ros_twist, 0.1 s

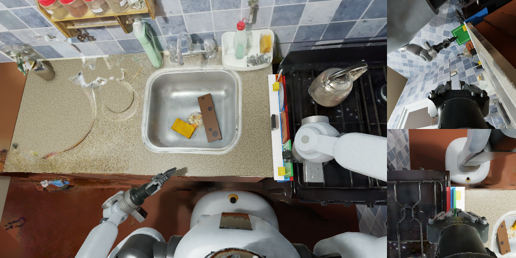R 272 -195 492, -1 0 -100, 0 100 0, 6. L 225 216 518, 52 -81 26, 50 5 -87, 22. Camera 148 7 1363, 26 16 -95, 3 -99 -16

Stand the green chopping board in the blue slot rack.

right_twist: {linear: {x: -0.001, y: -0.005, z: -0.060}, angular: {x: 0.00, y: 0.00, z: 0.00}}
right_gripper: {position: 0.000}
left_twist: {linear: {x: 0.000, y: 0.000, z: 0.000}, angular: {x: 0.00, y: 0.00, z: 0.00}}
left_gripper: {position: 0.022}
